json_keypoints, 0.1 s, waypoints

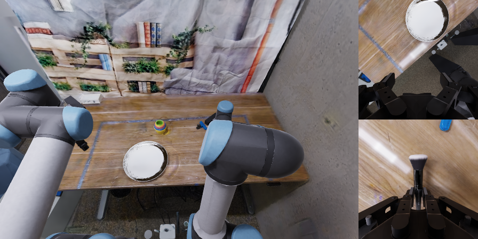R 531 -271 59, 0 0 -100, 63 -78 0, 15. L 333 346 394, 3 -3 -100, -67 -74 0, 85. Camera -59 -22 940, 66 -2 -75, -5 -100 -1
{"right": {"points": [531.5, -270.7, 179.4, 520.4, -257.0, 59.4, 542.6, -284.6, 59.4]}, "left": {"points": [329.4, 349.8, 513.6, 297.6, 307.0, 393.9, 367.9, 385.0, 393.4]}}

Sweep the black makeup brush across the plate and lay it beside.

{"right": {"points": [526.6, -142.7, 176.3, 519.6, -135.4, 56.3, 532.3, -150.9, 56.3]}, "left": {"points": [329.5, 350.1, 513.9, 297.7, 307.4, 394.2, 368.0, 385.3, 393.7]}}
